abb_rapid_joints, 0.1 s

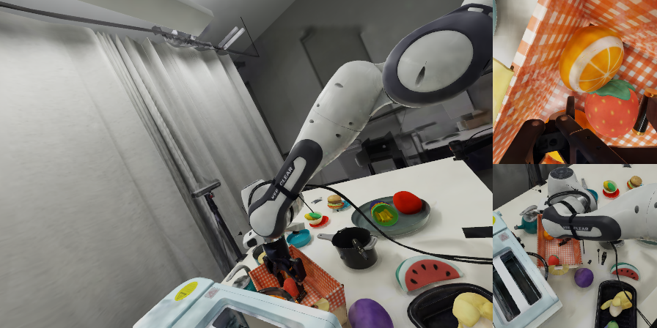R joints -3 55 7 -72 -1 129 -81, 760 37 30, 4 8 -100, -99 12 -3, 70. Camera 343 449 469, 66 -75 -6, -69 -58 -44
MoveAbsJ [-2.9,54.6,6.5,-71.6,-1.2,128.8,-81.4], vmax, fine, tool0;
g_MoveTo 70.2;

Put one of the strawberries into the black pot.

MoveAbsJ [-2.7,54.6,6.4,-71.4,-1.3,128.1,-81.2], vmax, fine, tool0;
g_MoveTo 30.2;
